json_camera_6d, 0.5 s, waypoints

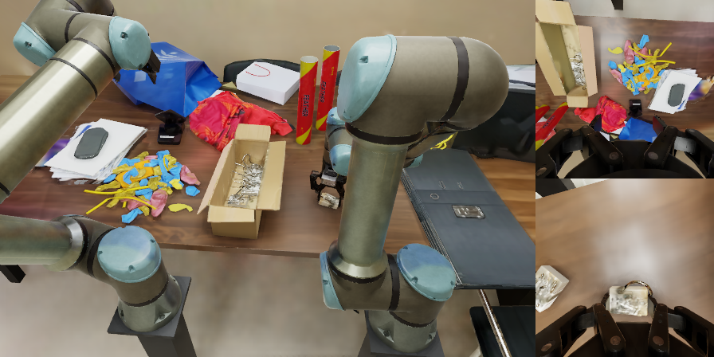R 200 69 1139, 0 75 66, -94 -23 27, 62. L -328 -249 884, 3 34 94, -100 -4 4, 87. Camera 822, 0 -75 -66
{"right": {"position": [0.200, 0.069, 1.139], "rotation": [-0.352, 0.619, -0.703, -0.936, -0.229, 0.267], "gripper": 0.062}, "left": {"position": [-0.328, -0.249, 0.884], "rotation": [-0.052, 0.941, -0.335, -0.998, -0.039, 0.043], "gripper": 0.087}}

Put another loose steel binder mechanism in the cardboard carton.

{"right": {"position": [0.199, 0.067, 1.137], "rotation": [-0.354, 0.622, -0.699, -0.935, -0.232, 0.267], "gripper": 0.022}, "left": {"position": [-0.328, -0.249, 0.884], "rotation": [-0.052, 0.941, -0.336, -0.998, -0.039, 0.043], "gripper": 0.087}}
